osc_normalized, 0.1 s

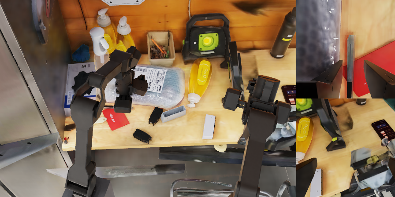R 357 -240 270, 74 -3 -67, -4 -100 0, 86. L 369 206 52, -3 0 -100, -97 -24 3, 25. Camera -312 -100 1175, 53 17 -83, 29 -96 0

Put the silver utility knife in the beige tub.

[0.000, 0.000, 0.000, 0.000, 0.000, 0.000, -1.00, 0.002, -0.001, -0.057, 0.000, 0.000, 0.000, 0.41]
